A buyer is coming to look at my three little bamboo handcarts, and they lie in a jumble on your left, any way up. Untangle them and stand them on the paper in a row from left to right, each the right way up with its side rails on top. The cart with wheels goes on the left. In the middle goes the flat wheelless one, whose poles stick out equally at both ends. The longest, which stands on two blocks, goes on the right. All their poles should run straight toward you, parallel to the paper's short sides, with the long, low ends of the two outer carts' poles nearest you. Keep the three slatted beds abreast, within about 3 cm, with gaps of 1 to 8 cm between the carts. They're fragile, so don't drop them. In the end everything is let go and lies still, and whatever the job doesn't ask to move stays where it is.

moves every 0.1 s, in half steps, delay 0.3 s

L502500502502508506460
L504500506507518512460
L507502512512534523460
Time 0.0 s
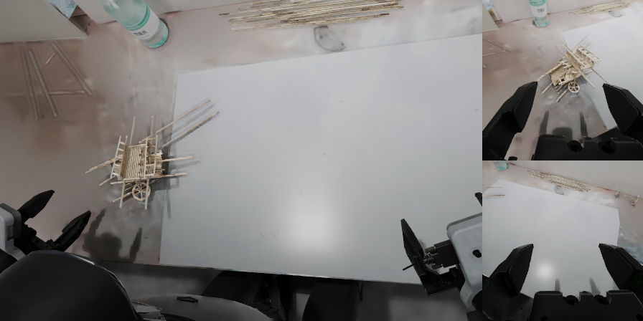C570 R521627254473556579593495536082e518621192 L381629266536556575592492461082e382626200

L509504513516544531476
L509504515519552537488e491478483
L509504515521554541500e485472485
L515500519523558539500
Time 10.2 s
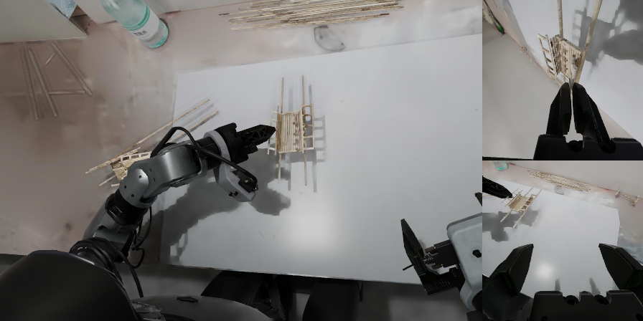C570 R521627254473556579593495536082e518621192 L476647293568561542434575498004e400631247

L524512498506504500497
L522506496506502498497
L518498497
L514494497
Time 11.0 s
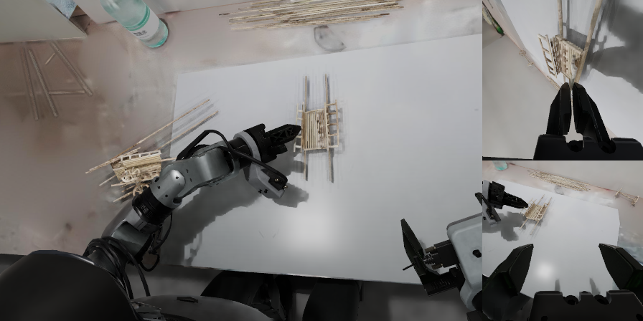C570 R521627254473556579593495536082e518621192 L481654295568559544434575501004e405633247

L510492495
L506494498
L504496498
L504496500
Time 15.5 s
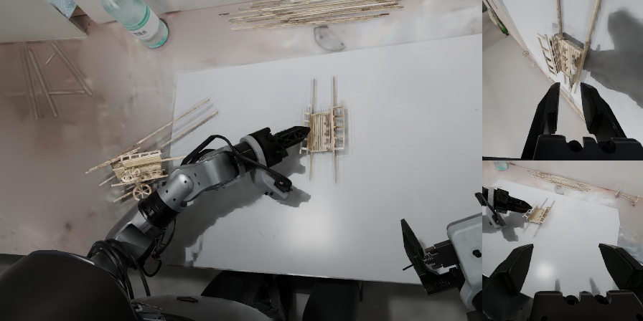C570 R521627254473556579593495536082e518621192 L481656294570555545437577503025e404634244

L432424467479492489511
L414440468465486484506
L404454469455480481500
L391470467452474477500
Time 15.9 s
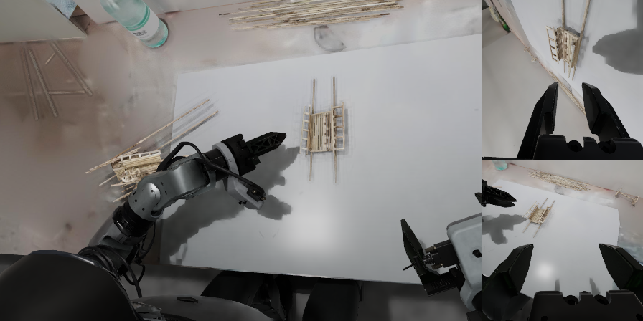C570 R521627254473556579593495536082e518621192 L472648290569557545438578498032e397633241

L387474464454472473500
L383478464460470473500
L383476464468470472500
L385474466478468473500
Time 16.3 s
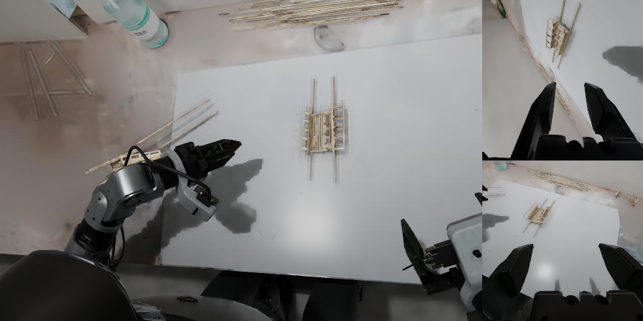C570 R521627254473556579593495536082e518621192 L450643285569562538449579465035e384629230

L384474470484466475500
L380476474492466476500
L376480476496466478500
L382488480503468480500
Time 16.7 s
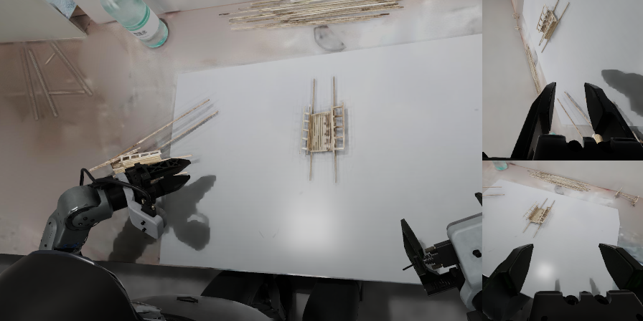C570 R521627254473556579593495536082e518621192 L431642279570560539467576443035e376623215

L392494481507472483500
L413500484507478487500
L429502487505482490500
L451502489504488494500
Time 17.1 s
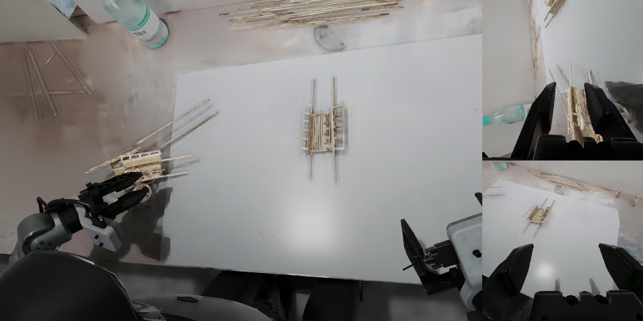C570 R521627254473556579593495536082e518621192 L410641275568552551489576437035e376619203

L463502491502490496500
L479502493500494498500
L488500495
L494500496
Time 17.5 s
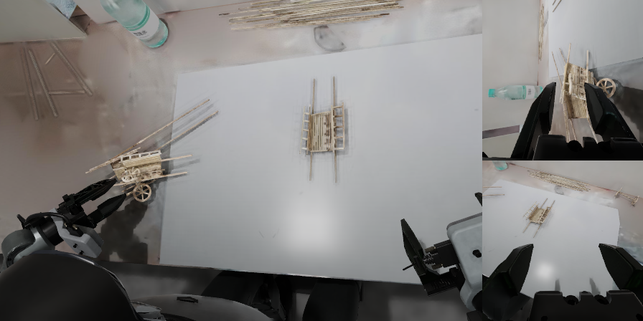C570 R521627254473556579593495536082e518621192 L398641274565547560499579439035e377620200

L496498496
L496500496
L496498496
L496498498
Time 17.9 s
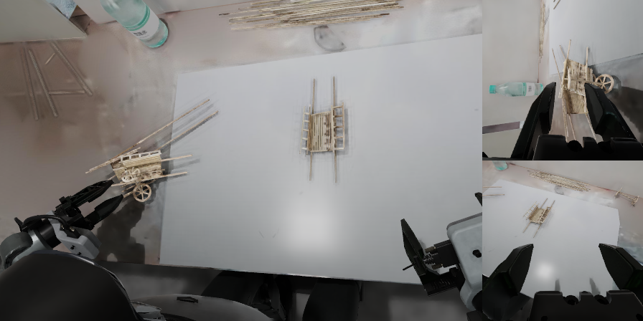C570 R521627254473556579593495536082e518621192 L397641274565546561500579439035e377620200

hold
hold
hold
hold
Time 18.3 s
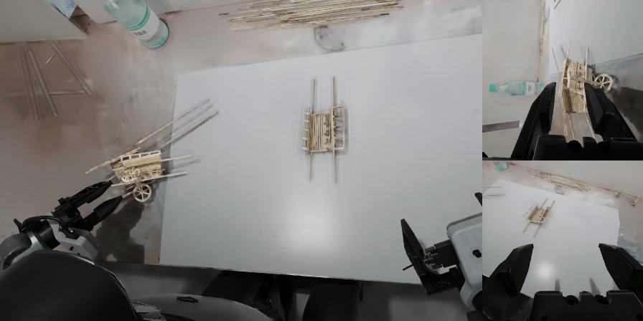C570 R521627254473556579593495536082e518621192 L396641273564546561501579439035e377620200

L506506506
L511510511498502498500
L515514515
L515516511494502500500
L513516511494500500500
L515512509
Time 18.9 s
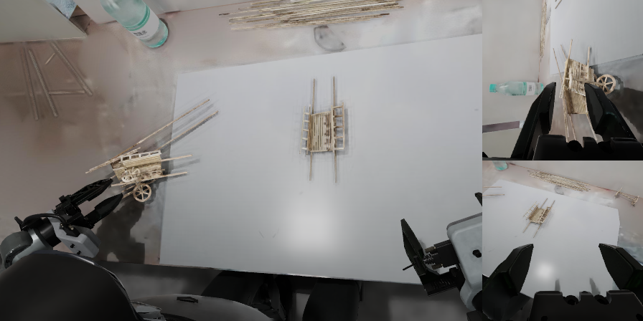C570 R521627254473556579593495536082e518621192 L398641275565546560501579439035e377620201

L513510511496500500500
L511510507
L511508507
L510508505
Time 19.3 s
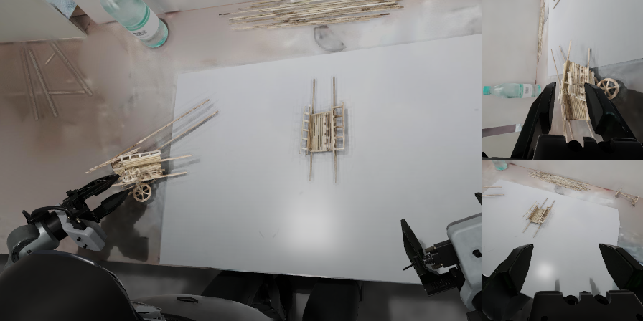C570 R521627254473556579593495536082e518621192 L399643277565547559501578437035e377621202

L511508507
L511508507498502500500
L510508505
L510508503
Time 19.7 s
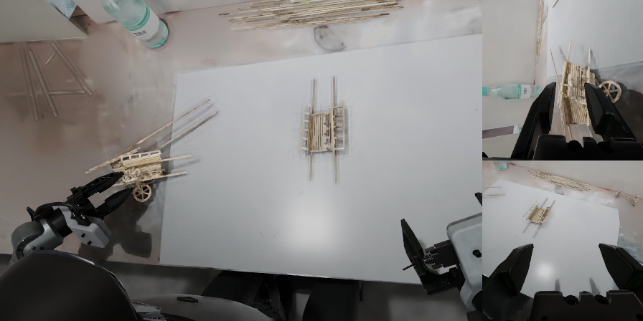C570 R521627254473556579593495536082e518621192 L400644278565548559502577436035e377622203

L508506503
L508506505
L508506505
L508506505
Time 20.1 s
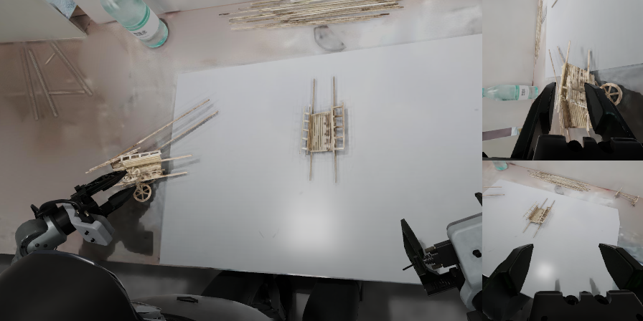C570 R521627254473556579593495536082e518621192 L401645278565548558502576435035e377622204

L508508505
L510506505
L510506505
L510506505
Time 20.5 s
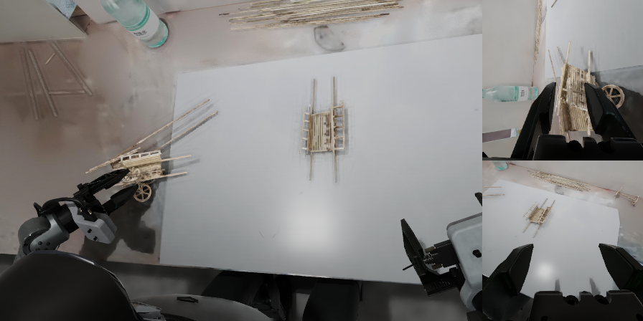C570 R521627254473556579593495536082e518621192 L402646279565548558501576435035e378623204

L508504505
L506504502498502500464
L504502502498502500464
L504502502498502500478
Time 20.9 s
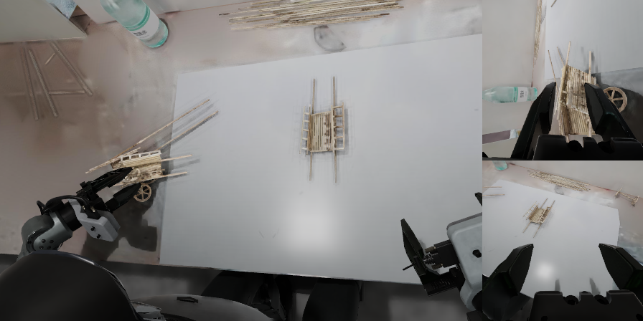C570 R521627254473556579593495536082e518621192 L403647280565548558502576435035e378624205

L504502500
L502504500
hold
hold
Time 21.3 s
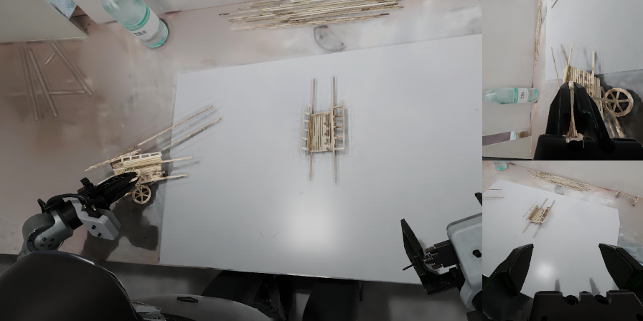C570 R521627254473556579593495536082e518621192 L404646281566548558501576435004e378624205

hold
hold
hold
L500476498
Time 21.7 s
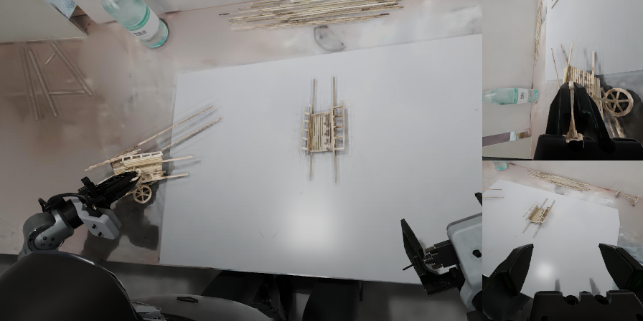C570 R521627254473556579593495536082e518621192 L404646281566548558501576435004e378623205

L500452498
L500428502
L503412508508498497496
L503436508508498497496
L502462506508498495496
L500482506506500496496
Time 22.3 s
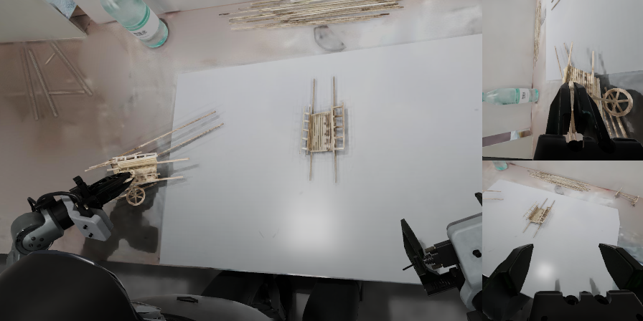C570 R521627254473556579593495536082e518621192 L403639280565551556500574433004e376620204

L500488504
L500490504
L500490504
L500490504
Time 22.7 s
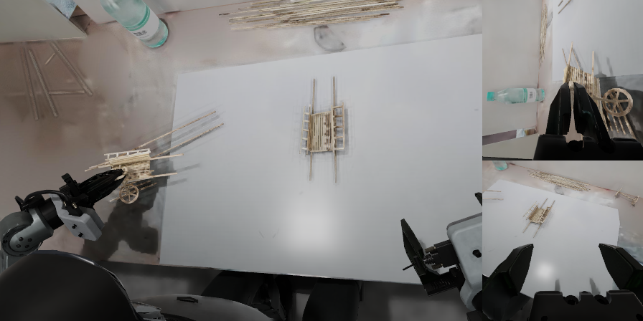C570 R521627254473556579593495536082e518621192 L403636280565550557501574433004e375618204

L500492502
L500496502
hold
hold
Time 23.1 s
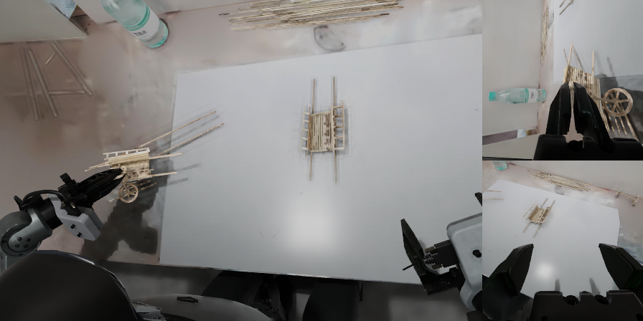C570 R521627254473555579593495536082e518621192 L404635280566549557501575434004e375618204

hold
R484494503506492506500 L508490497497504492496
R470490506513484511500 L516482497495508484496
R443480510523470518500 L532468492488516471496
R427474511530460524500 L539460491483520461496
R415470512534454528500e476524506 L545452489481524455496
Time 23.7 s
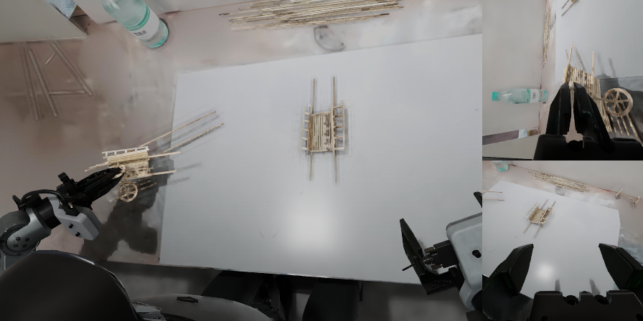C570 R519626255469552579592496539082e517622193 L405633280569547556503575434004e374617205

R413470512534452530500e478520504 L545450489481524453496
R409468512536450532500 L543450489481524453496
R409466514538450531500 L543452489481522453496
R409468512536450530500 L543452489479524453496
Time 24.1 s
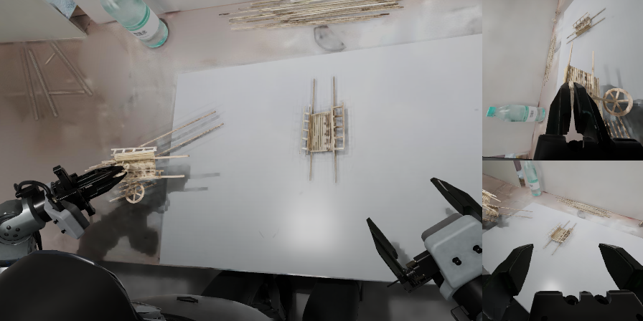C570 R506622258444531577581500559082e513628196 L413624279585533542510568427004e372615209

R408470508536450530500e482520525 L545452489479524453496
R408472508534450530500e484516523 L547450487479526453496
R408468508536450532500 L545452487479526455496
R408466508538448531500 L545452487479526455496
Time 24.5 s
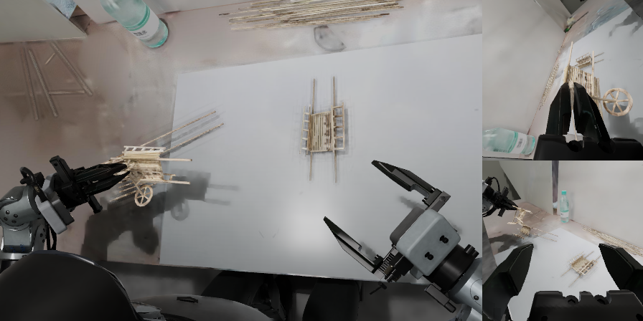C570 R490616261422503562562497578082e508632201 L421615277596510527516557419004e372616214

R410468506536448532500 L545452489481526455496e516532527
R410472506536450530500e476514558 L545452487479526455496e520536527
R410474506536450530500e476508560 L545452487481528455496
R416474502534452528500 L543456487481526459496
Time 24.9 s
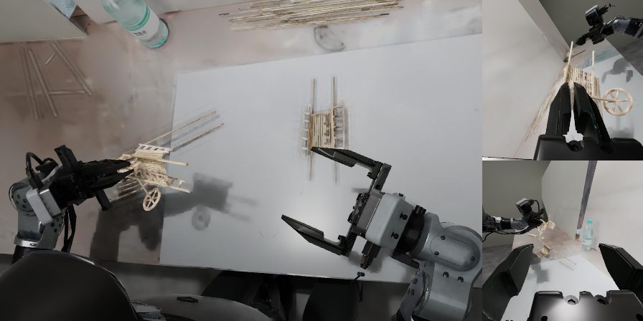C570 R475610264410475535539488591082e504636208 L428605275598486513518543412004e373619219

R422472501532456528500 L539458491483524461496
R438480498525464520500 L534468492486520471496
R448484500521470517500e485494545 L528474492488518477496
R464490496515478511500e504492530 L520484493491512485496
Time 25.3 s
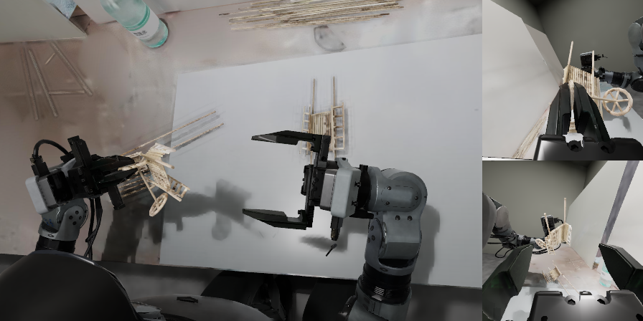C570 R461605266410456504518473595082e499637219 L435596273592461502515530406004e377624223

R472488494511482509500 L516488493495510488496
R483488493507490508500 L512494495498506494496
R490488495506494504500 L508496495
R494490494504496504500 L506500496
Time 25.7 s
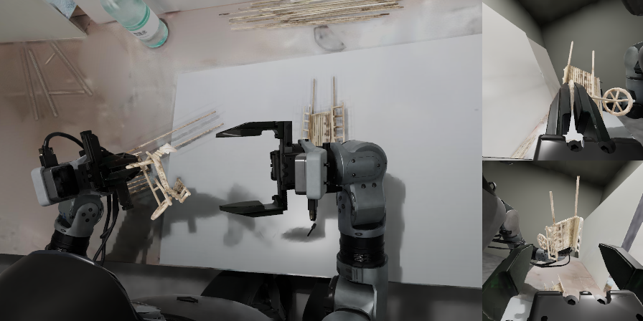C570 R454604267414451490508466594082e496637225 L438592273587450498511523403004e379627226

R494490494504496504500 L506500496
R494490494504496504500 L504500496
R494490494504496504500 L504500496
R496490494 L504500498
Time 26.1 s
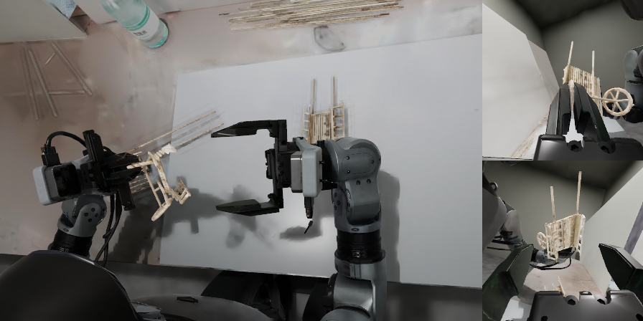C570 R453604267414450489508466594082e496636226 L439591273586449498511523403004e380627226

R498494496
R498496496
hold
hold
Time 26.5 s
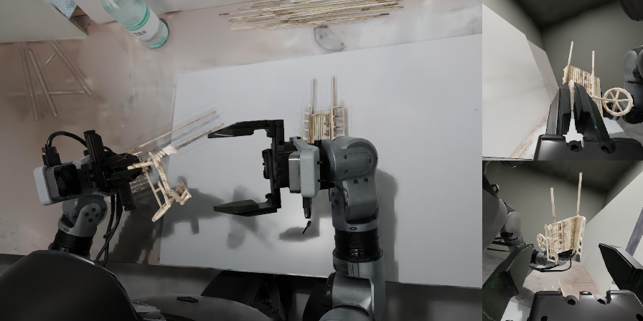C570 R453603266415449487507464593082e496636226 L439591272586449497510523403004e380627226

hold
hold
R492494499
R482490499
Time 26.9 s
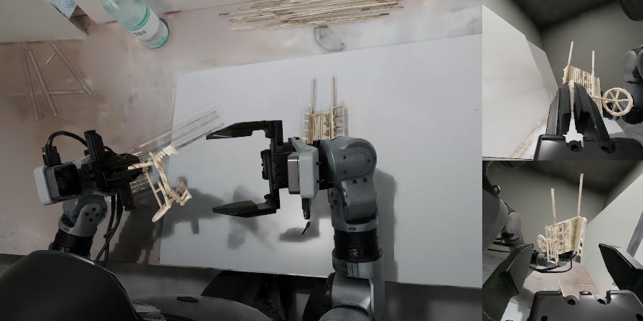C570 R453603266415449486507464593082e496636227 L439591272586449496510523403004e380627226

R478488498
R476490498e516494503
R480492497500500500500e522494502
R482492495
R484490497
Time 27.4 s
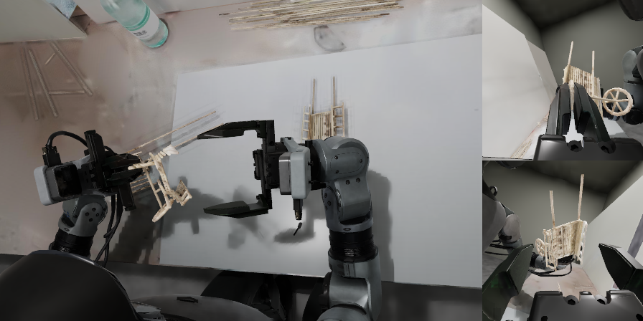C570 R450601266415449487507464593082e495636227 L439591272586449496510523403004e380627226

R488494499
R490494499
R490496501e512494503
R488496501502502500500e514494503
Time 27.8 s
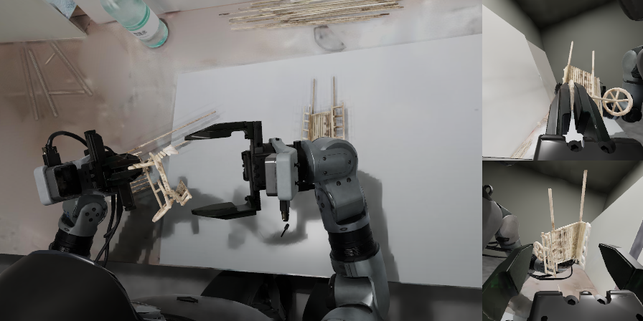C570 R447599265416448486507464593082e497636227 L439591272586449496510523403004e380627226

R490496499
R492496501
R494498500
R494496500
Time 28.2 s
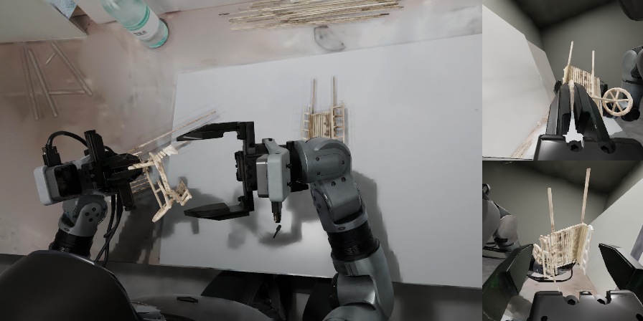C570 R445598265416448485507463592082e498635228 L439591272586449496510523403004e380627226

R492496501
R492498501
R492498501
R492498501
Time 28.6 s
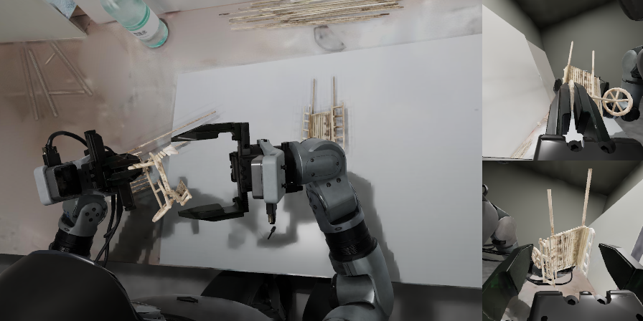C570 R444597265416447486508463593082e498635228 L439591272586449496510523403004e380627226

R492498501e508496503
R492498501e508496503
R492498501
R496496500
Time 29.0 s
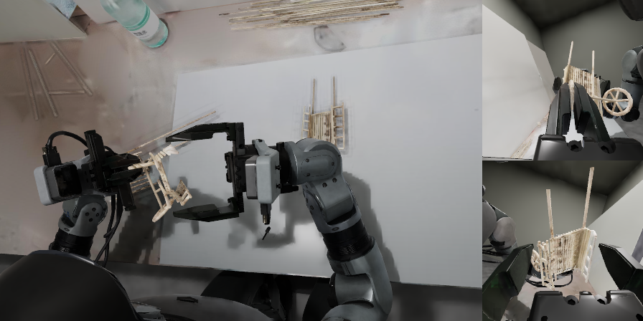C570 R442597265416448486507463593082e498635229 L439591272586449496510523403004e380627226

R498498500500502500460
R500500502500502500460
R500502502500502500460
R500502502500502498460
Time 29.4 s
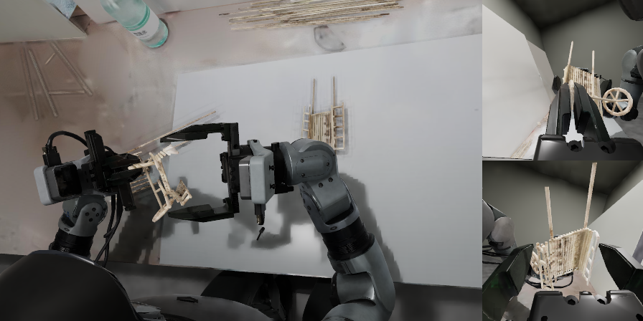C570 R441596264416448486507463593069e499634229 L439591272586449496510523403004e380627226

R500502502500502498460
R500502502500502500460
hold
hold
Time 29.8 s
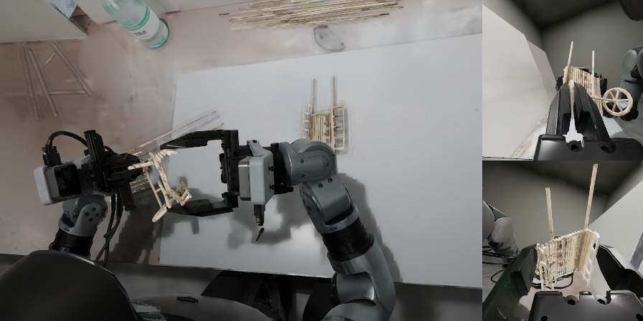C570 R441596264416448486507463592067e499635229 L439591272586449496510523403004e380627226

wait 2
L500500500500500500532
L500500500500500500532
L500500500500500500524
L500500500500500500506
hold
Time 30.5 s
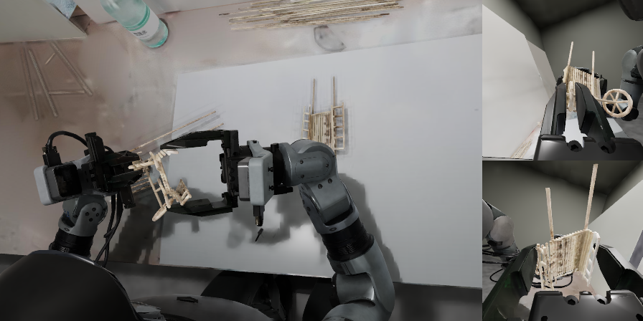C570 R441596264416448486508463592067e499635229 L439591272586449496509523403030e380627226

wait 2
L484510499
L468520500
R502510504507498491490 L446534504502496506500
R503520508515498483490 L432538507503492510500
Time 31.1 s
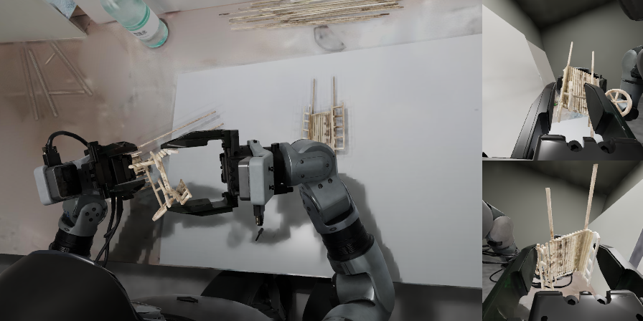C570 R441596264416448486508463592067e499634230 L439592272586450496509523403035e380627226

R503538516530498468490 L436542508506486522500
R504554522541498455490 L447540510506480528500
R506564528547496449490 L455540509508478534500
R508568530547496449490 L458542507508478536500
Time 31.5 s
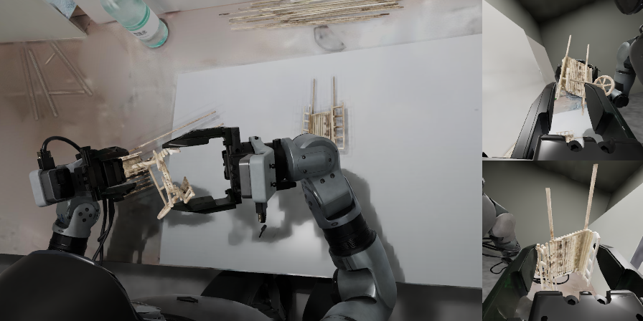C570 R441599265412456481503455589067e500633233 L430599273590456499511524403035e378625223

R508568530547498449490e525452544 L459540509509478537500
R510568529547498449490e527450542 L459540509509480537500
R510570527548496447490 L457542509509480537500
R506566528547494449490 L457542509508478536500
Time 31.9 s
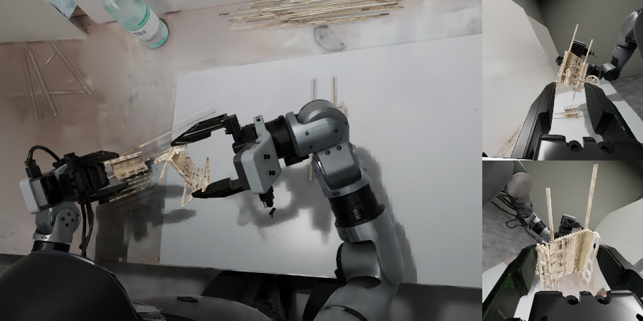C570 R443609270405490470484434573067e502627240 L423607275596474510517529406035e375622219

R510566529548496447490 L455544509509478537500
R512568531548496447490 L457542509509478537500
R514566531548496447490 L455542511509478537500e487468487
R512564533549496449490e509460519 L455542509507478538500e487468487
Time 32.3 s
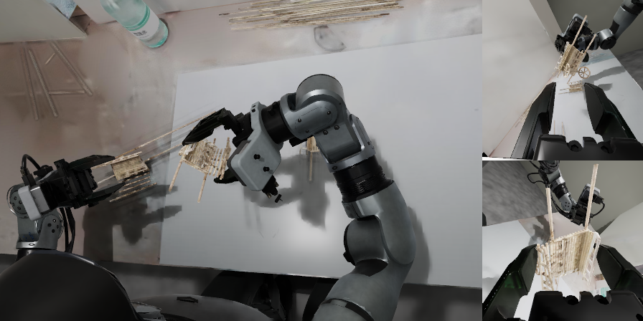C570 R445621275409527469460424552067e504620247 L416616276598495520521537409035e373618216

R514564535551496448490e513460517 L455542509509478537500
R514564535551496448490 L457542509508478536500
R512562531549496449490 L455540511509478537500
R514556535551496448490 L453540509507480540500
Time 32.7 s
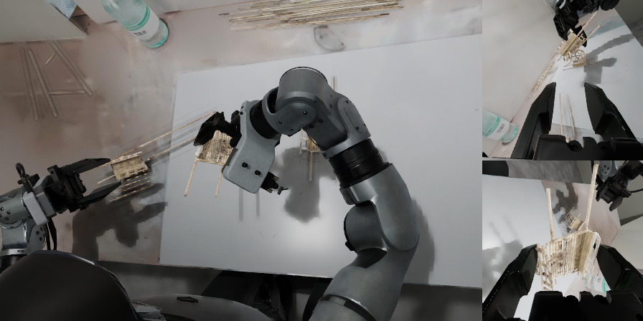C570 R447631281424561480435429528067e505615250 L408624278593516532523544413035e371614213

R515552539551498448490e501480510 L453540509507480540500
R513552541553496448490e497482510 L453540509507478540500
R513554537549498453490 L453540509509478537500
R510554535545498457490 L455540509509480537500
